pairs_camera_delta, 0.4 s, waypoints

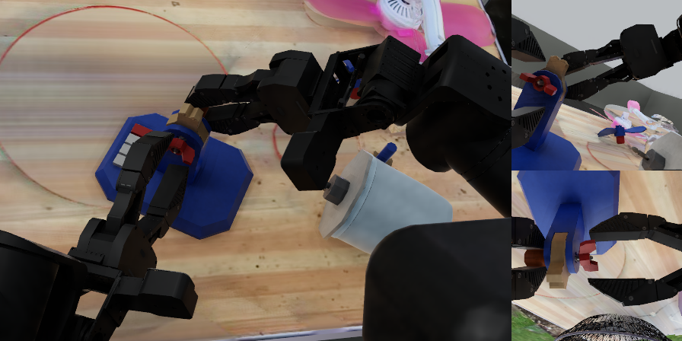R -70 -77 907, -80 7 60, -50 -65 -58, 21. L -103 -19 870, 32 -77 55, 20 62 75, 57. Camera 850, 21 -50 -84

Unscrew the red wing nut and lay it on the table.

R: position x=+0 y=+0 z=+0 rotation rx=+0.0 ry=-0.1 rz=+0.0 grip=-11 | L: position x=+5 y=+0 z=-3 rotation rx=+7.4 ry=-16.6 rz=+13.0 grip=+1
